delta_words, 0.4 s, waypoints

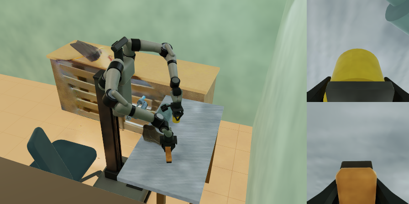R 90 1179 1200, 0 100 0, 100 0 -1, 34. L 160 1134 1477, 2 100 1, -20 0 98, 55. Camera 1250, 0 56 83, 100 0 0

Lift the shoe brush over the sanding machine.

R right 4 up 54 near 96 tipnear 7 ccw 28 tipright 2 close 12 L left 77 up 1 near 141 cw 13 tipleft 1 close 11
